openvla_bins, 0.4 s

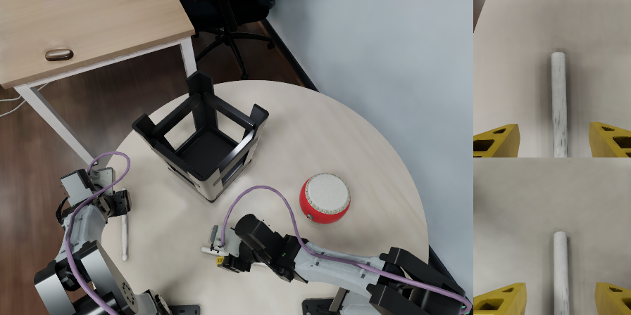R -36 246 812, -69 21 69, 22 -85 48, 43. L -350 126 886, -8 0 100, 98 -18 8, 44. Camera 889, -2 -50 -87

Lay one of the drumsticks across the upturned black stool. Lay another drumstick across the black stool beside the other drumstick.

129 135 143 129 127 129 112 130 135 143 129 128 129 114
